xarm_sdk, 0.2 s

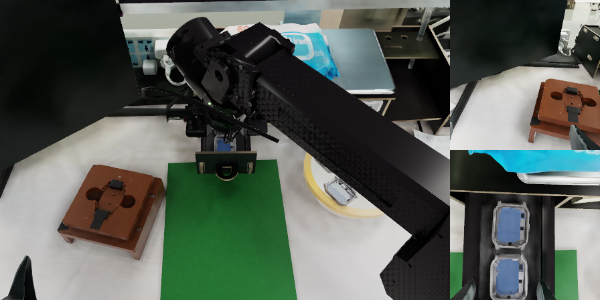R 474 -3 125, 46 -2 -89, -2 -100 1, 44. L 249 298 146, 99 -4 -12, -4 -100 3, 88. Camera 72 19 604, 59 -3 -80, -5 -100 0
right.set_servo_cartesian([473.9, -2.6, 125.5, 179.4, -27.6, -0.7])
right.set_gripper_position(423)
left.set_servo_cartesian([248.7, 297.9, 146.1, 167.7, -83.2, 9.9])
left.set_gripper_position(850)

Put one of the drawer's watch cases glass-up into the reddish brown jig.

right.set_servo_cartesian([477.1, -1.5, 108.1, 179.0, -24.3, -1.0])
right.set_gripper_position(415)
left.set_servo_cartesian([248.7, 297.8, 146.2, 167.6, -83.2, 10.0])
